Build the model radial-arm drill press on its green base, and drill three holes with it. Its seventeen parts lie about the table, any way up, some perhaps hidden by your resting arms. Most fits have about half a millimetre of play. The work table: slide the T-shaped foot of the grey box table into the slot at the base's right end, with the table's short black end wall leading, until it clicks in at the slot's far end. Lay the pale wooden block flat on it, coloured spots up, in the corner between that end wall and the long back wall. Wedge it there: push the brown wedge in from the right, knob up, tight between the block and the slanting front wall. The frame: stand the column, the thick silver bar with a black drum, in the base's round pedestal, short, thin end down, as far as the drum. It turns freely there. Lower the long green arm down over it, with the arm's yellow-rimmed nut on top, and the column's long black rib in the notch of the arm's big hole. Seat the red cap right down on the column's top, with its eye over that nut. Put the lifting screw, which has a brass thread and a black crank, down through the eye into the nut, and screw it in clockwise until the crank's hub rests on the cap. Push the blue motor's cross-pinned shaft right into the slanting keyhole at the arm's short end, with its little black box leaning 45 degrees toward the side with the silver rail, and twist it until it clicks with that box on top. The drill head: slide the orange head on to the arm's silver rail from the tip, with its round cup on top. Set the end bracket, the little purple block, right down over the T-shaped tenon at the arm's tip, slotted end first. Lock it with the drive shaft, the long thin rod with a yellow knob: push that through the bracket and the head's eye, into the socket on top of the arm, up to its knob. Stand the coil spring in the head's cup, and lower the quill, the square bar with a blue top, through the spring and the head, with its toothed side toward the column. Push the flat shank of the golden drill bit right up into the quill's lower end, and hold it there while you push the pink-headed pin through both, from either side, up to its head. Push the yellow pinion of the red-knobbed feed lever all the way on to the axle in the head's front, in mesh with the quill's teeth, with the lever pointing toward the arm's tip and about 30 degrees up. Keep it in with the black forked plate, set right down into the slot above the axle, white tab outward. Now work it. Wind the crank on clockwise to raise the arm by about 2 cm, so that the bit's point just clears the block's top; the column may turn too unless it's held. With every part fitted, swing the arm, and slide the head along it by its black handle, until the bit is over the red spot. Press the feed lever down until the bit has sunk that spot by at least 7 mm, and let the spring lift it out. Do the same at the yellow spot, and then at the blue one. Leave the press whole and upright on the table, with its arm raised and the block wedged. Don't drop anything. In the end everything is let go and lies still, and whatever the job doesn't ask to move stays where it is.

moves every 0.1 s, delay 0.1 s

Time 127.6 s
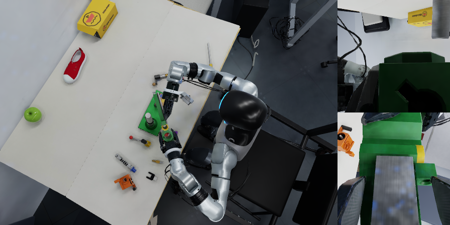C577 R497719300478531407509406466055e542725348 L500732288475540588404502471042e540715213

R500502500
hold
hold
hold
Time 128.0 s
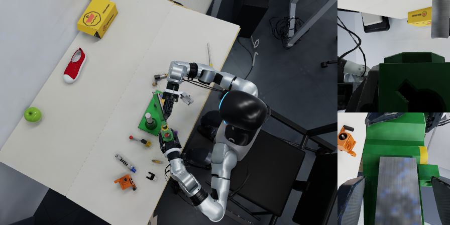C577 R497719300478532408509407466055e543726349 L500732288474540588404502471042e540715213

R512503499500500499500
R524505498500501498500
R529505504495503494500
R526503508489505491500
R518503514485506488500
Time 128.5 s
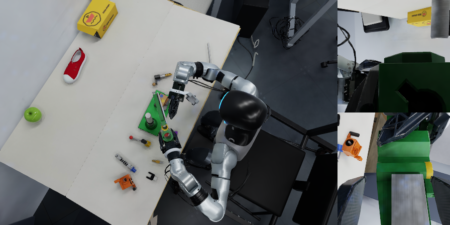C577 R504724302476531408499405469055e550733354 L500732288474540588404502471042e540715213

R512499517483507488500
R507498519483508488500
R506499520483508488500
R506500520484508488500
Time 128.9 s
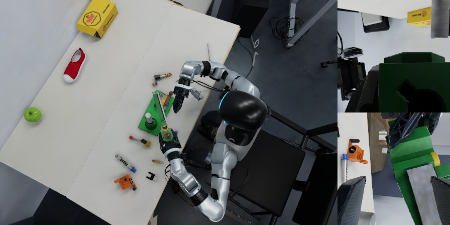C577 R508726309471518406481403487055e559740359 L500732288474540588404502471042e540715213

R506500521484508488500
R505500521484508488500
R505500521483508488500
R505501522483509488500
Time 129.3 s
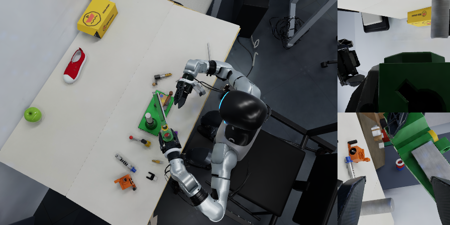C577 R510729316463507407465407507055e568744361 L500732288474540588404502471042e540715213

R505501522483509488500
R505500522484509488500
R504500522484509488500
R504501523484509487500
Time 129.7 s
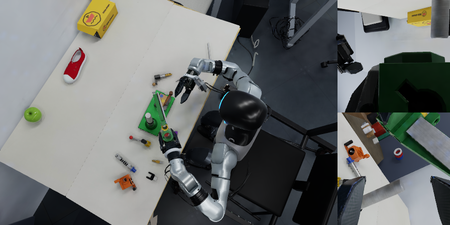C577 R512732323453497412452417528055e577747362 L500732288474540588404502471042e540715213

R504501523483509487500
R504501522484508489500
R504500519487507491500
R503500516489506493500
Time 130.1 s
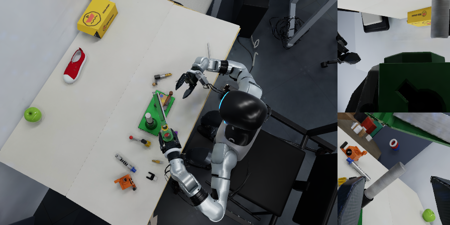C577 R514734330444490418444432547055e583747362 L500732288474540588404502471042e540715213

R502499511493504495500
R501499509494504496500
R501499509495504496500
R502500510494504496500
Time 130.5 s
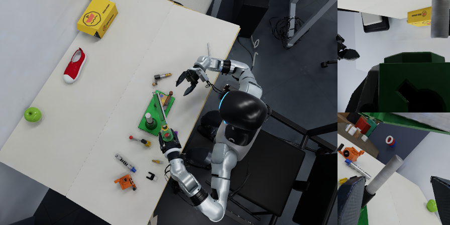C577 R515734333440488421442439554055e587747362 L500732288474540588404502471042e540715213

R502500510494504496500
R502500511494504496500
R502500509495504496500
R501499506497503498500
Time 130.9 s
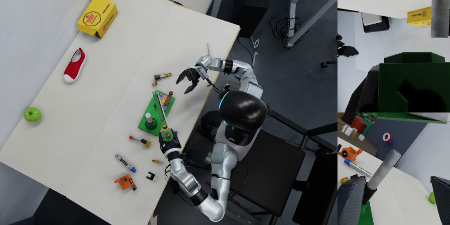C577 R516735335436486424441446560055e589747362 L500732288474540588404502471042e540715213

R501498503
R500498502
R501499502
R500499503
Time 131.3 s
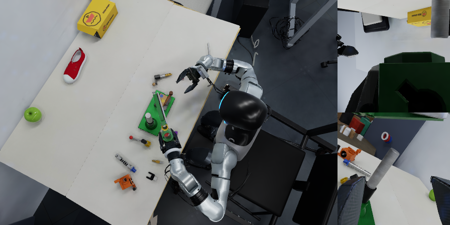C577 R516735336435486425441447561055e590746362 L500732288474540588404502471042e540715213

R500499502
hold
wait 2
L496500498502496500490
L491500496504492501490
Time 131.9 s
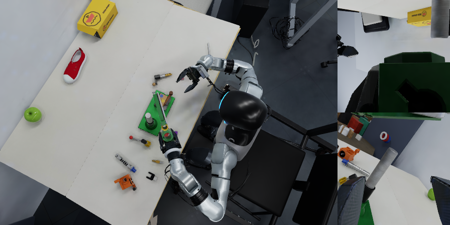C577 R516735336435486425441447561055e590746362 L499732288472539588405503469042e541716213

L484499493508486502490
L481499492510483502490
L479499492511480503490
L479500493511480502490
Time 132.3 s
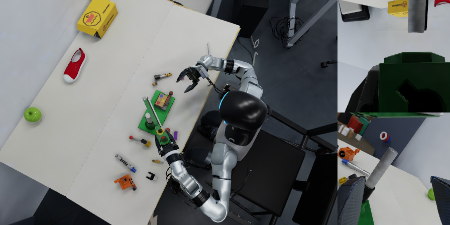C577 R516735336435486425441447561055e590746362 L492732285455529584412504452042e543719213

L480501496512481502490
L480502499512481501490
L481504505512482499490
L481507509512482497490
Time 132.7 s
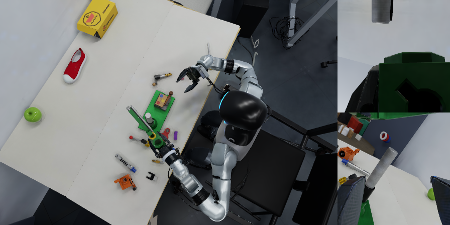C577 R516735336435486425441447561055e590746362 L484732284434516574427512433042e540722214

L486510523508486492490
L490513533505489487490
L498513527502494487490
L503516522495498484490
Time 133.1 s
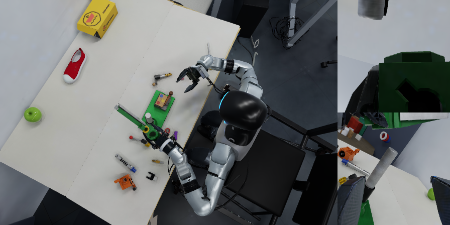C577 R516735336435486425441447561055e590746362 L479731295427515567436522426042e528720219

L507515524489502482490
L512506532483509484490
L513515525479508481490
L511522517474509482490
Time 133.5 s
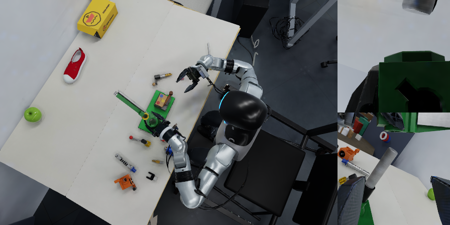C577 R516735336435486425441447561055e590746362 L482729306435532569435524428042e517716227

L510511514474511487490
L507501510475511492490
L506495509475511494490
L503489509476511496490
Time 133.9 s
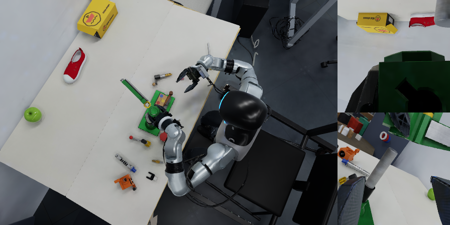C577 R516735336435486425441447561055e590746362 L486727312449555566427512433042e508714238

L501484509476511498490
L495499500483507499490
L488516491491503500490
L489517488496500501490
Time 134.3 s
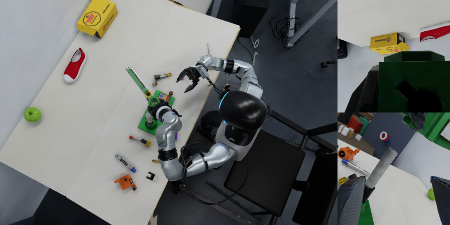C577 R516735336435486425441447561055e590746362 L485727314459570558421503439042e504709248

L490507493500500504490
L493502496501501504490
L491506494501501503490
L493500495501501504490
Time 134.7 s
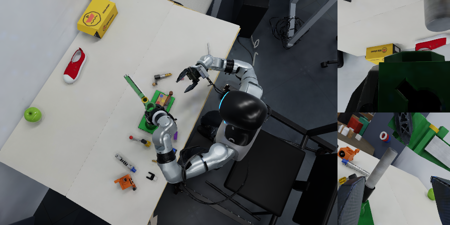C577 R516735336435486425441447561055e590746362 L482732312458571557421503439042e504712246

L494499496501501504490
L495499496500501504490
L495501496500501503490
L495500496500500503490
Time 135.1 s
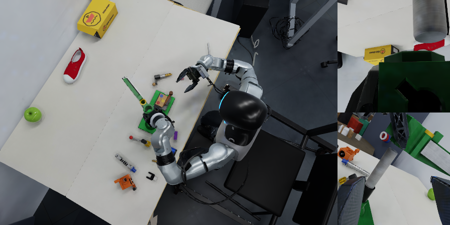C577 R516735336435486425441447561055e590746362 L481734310458570558421503439042e504714245

L495499496501500503490
L495500496501500503490
L496497497501501504490
L497495499500501504490
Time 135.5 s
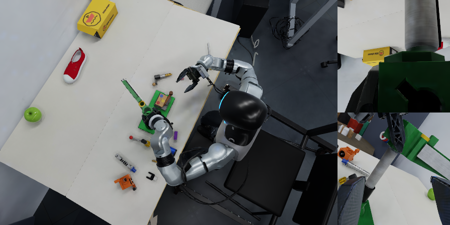C577 R516735336435486425441447561055e590746362 L479737309458570558421503439042e505716244

L498493499500501504490
L499494499
L500493500
L500493500
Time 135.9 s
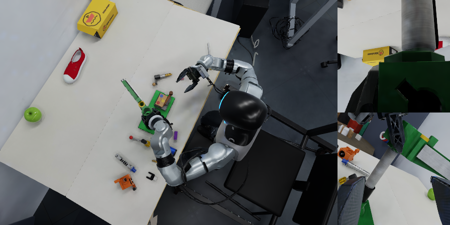C577 R516735336435486425441447561055e590746362 L479737309458570558421502439042e505716244

L499494500
L499497499
L499498499
hold
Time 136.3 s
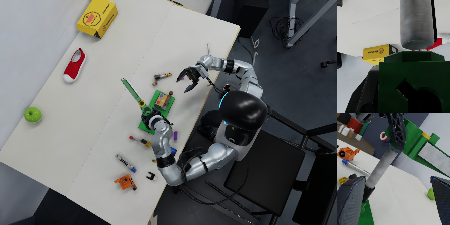C577 R516735336435486425441447561055e590746362 L479735309456569558420500440042e505715244

hold
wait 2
L501491500500503500490
L501482501500507500490
L501483501500513500490
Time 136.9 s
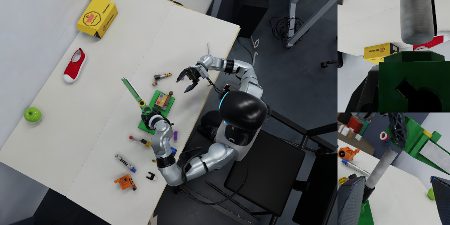C577 R516735336435486425441447561055e590746362 L480732310458568560418500443042e505715245

L500490500500516500490
L500502499499514500490
L498507498500509500490e501502496
L498510498499505500490e504499490
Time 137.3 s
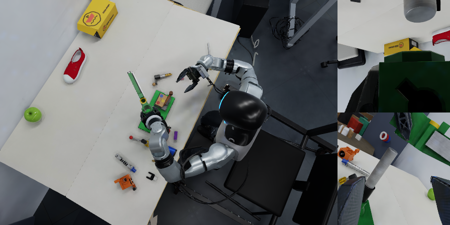C577 R516735336435486425441447561055e590746362 L480731309470568567409501458042e504714246

L498510500500504501490
L502511504500506500490
L500510502501505501490
L499509500500504501490
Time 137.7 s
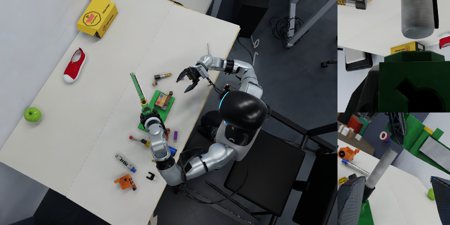C577 R516735336435486425441447561055e590746362 L480735309474569568407501463042e505715244

L499505501
Le502496496
Le502495496
hold
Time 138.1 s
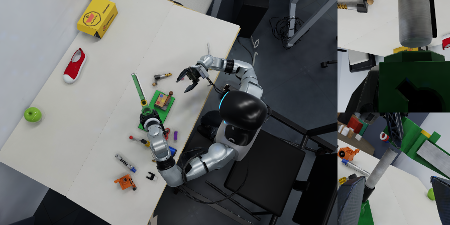C577 R516735336435486425441447561055e590746362 L479735308472568568407499463042e505715243

L502502503
hold
hold
hold
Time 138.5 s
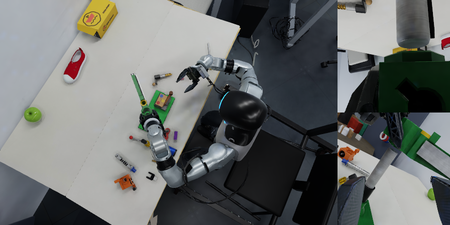C577 R516735336435486425441447561055e590746362 L480735309474568568407500464042e505714243

hold
hold
hold
L501500499501501500490
L503500499501502499490
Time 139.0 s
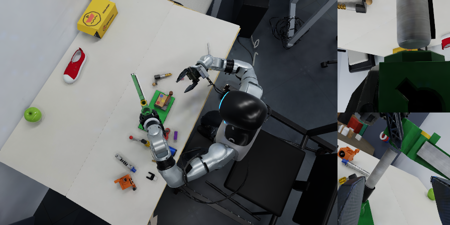C577 R516735336435486425441447561055e590746362 L480735309474568569406500465042e505714242

L502502499
L500504499
L498504498
L498502499
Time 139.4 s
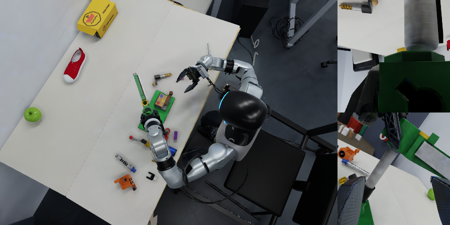C577 R516735336435486425441447561055e590746362 L481737309477568570406502467042e506715242

hold
hold
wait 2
L498500499
L497500498500500501490
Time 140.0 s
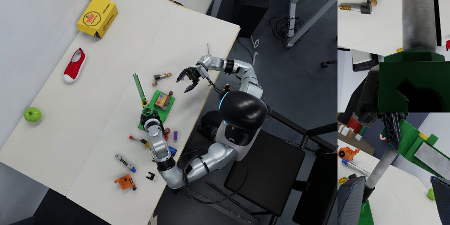C577 R516735336435486425441447561055e590746362 L481737309476568570406502466042e506715242

L498500499
L499500499
hold
hold
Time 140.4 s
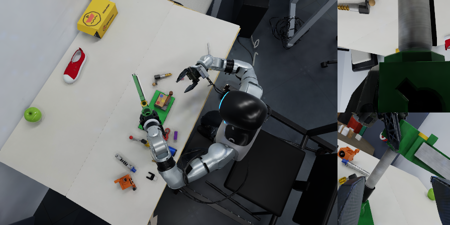C577 R516735336435486425441447561055e590746362 L480737309476568570406501466042e506715241

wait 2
L500501500
L501501500499501500490
L501503501
L500506500
L500509500
L501510500
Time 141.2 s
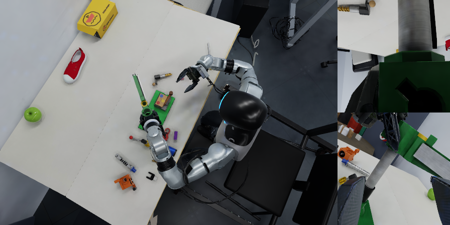C577 R516735336435486425441447561055e590746362 L480738309476568570406501467042e506715241

L501508500
L501508500499501499490
L501508500
L501509499498500498490
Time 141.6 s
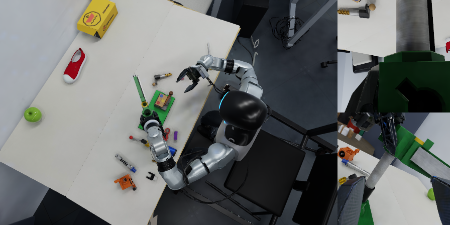C577 R516735336435486425441447561055e590746362 L480740309476568570406501467042e506717240

L502511499
L502511499
L503511499
L502510501
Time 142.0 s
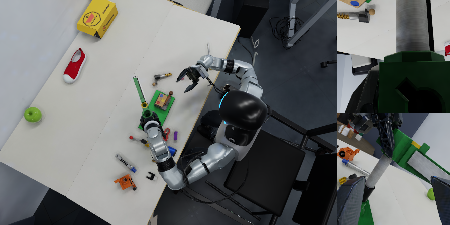C577 R516735336435486425441447561055e590746362 L480743308477569569406502467042e506717240

L502510501
L501509501
L502510501
L502511500e501499497
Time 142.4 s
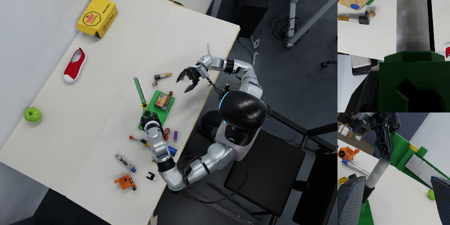C577 R516735336435486425441447561055e590746362 L480745308477568569406501466042e507718239

L502510501e502498497
L502511500
L502510501
L501509500
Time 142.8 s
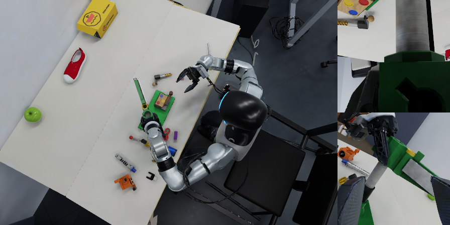C577 R516735336435486425441447561055e590746362 L480748308476569569406501466042e507718239

L501510499
L502511500
L503510500
L503510500
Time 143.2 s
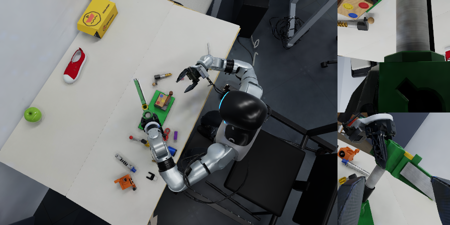C577 R516735336435486425441447561055e590746362 L480750308476568569406501466042e507719238

L503512500
L503511500
L503511500
L502512500
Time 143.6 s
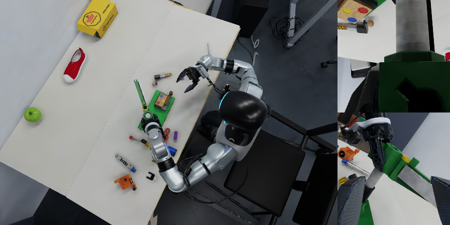C577 R516735336435486425441447561055e590746362 L480752308476568569406501466042e508720238

L503512500
L503512501
L503512501e501498499
L503511500e501497499
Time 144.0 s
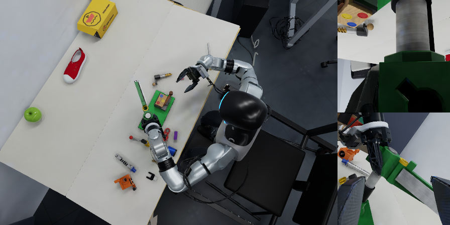C577 R516735336435486425441447561055e590746362 L480755308476569569406501466042e508721238

L503511500
L502511500
L502510500
L502510500
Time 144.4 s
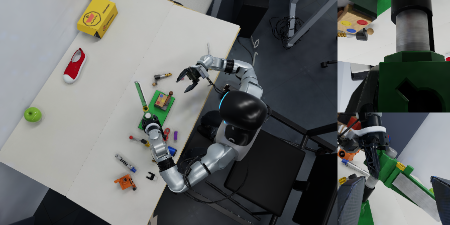C577 R516735336435486425441447561055e590746362 L480757308476568569406501466042e508721237

L503511500
L503511500
L503511500
L503512500
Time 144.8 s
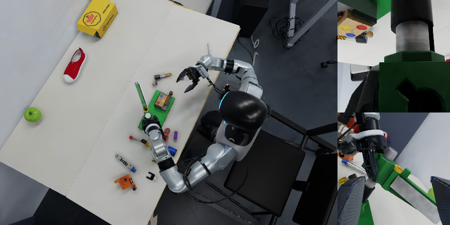C577 R516735336435486425441447561055e590746362 L480759308476568569406501466042e508722237

L503511500
L503511500e500498500
L503512500e500497500
L503513500
